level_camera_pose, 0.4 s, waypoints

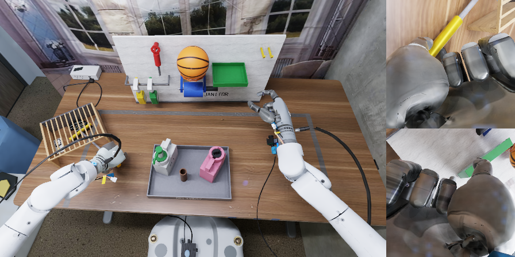R 226 622 505, -64 42 64, -71 0 -70, 45, tips -61 -132 236, -57 -186 238, -27 -138 139, -6 -140 136, 14 -147 129. L -334 828 344, -48 83 27, 45 -3 89, 16, tips -57 143 235, -58 170 236, -27 136 142, -7 138 139, 12 145 130. Camera 853, -1 85 52, 100 1 0
R557656376436542564429500430045t500500500i500500500m500500500r500500500l500500500 L417707336452583527545497589016t500500500i500500500m500500500r500500500l500500500

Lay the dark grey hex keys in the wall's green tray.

R557656376436542564429500430047t500499500i500501500 L416706339452583527545497589000
